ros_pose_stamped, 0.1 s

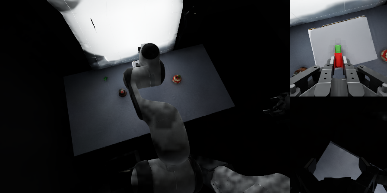R 338 -556 261, 14 9 -99, -53 85 0, 85. L 781 28 245, 33 -6 -94, -23 -97 -2, 15. Camera 356 166 1009, 30 -9 -95, -29 -96 0
right_pose: {position: {x: 0.3380, y: -0.5555, z: 0.2608}, orientation: {x: -0.276, y: 0.958, z: 0.024, w: 0.079}}
right_gripper: {position: 0.0849}
left_pose: {position: {x: 0.7807, y: 0.0280, z: 0.2452}, orientation: {x: 0.979, y: -0.117, z: 0.168, w: 0.010}}
left_gripper: {position: 0.0149}

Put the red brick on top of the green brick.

right_pose: {position: {x: 0.3379, y: -0.5554, z: 0.2607}, orientation: {x: -0.276, y: 0.957, z: 0.025, w: 0.079}}
right_gripper: {position: 0.0850}
left_pose: {position: {x: 0.7902, y: 0.0266, z: 0.2373}, orientation: {x: 0.976, y: -0.132, z: 0.172, w: 0.021}}
left_gripper: {position: 0.0004}
